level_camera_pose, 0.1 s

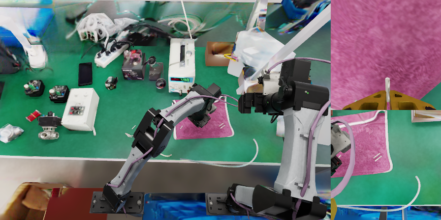R 315 580 359, 0 89 46, 100 1 -2, 94. L 142 835 425, 5 100 6, 67 2 -74, 2. Camera 887, 0 86 51, 100 0 0
R579645340500589546600501498094 L536709356505600506567502426002

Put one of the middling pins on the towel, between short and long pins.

L539714356504600504567500426000
